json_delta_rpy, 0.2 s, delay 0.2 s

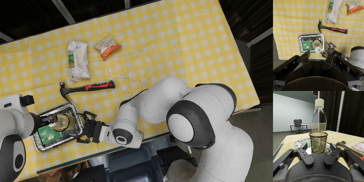R 356 191 68, 44 89 -10, 90 -44 -1, 85. L 380 229 261, 0 0 -100, 7 -100 0, 60. Camera 324 -108 973, 13 -3 -99, -24 -97 0

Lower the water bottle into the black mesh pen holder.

{"right": {"position": {"x": -2.8, "y": -6.3, "z": 3.1}}, "left": {"position": {"x": 0.2, "y": -0.4, "z": 7.4}}}
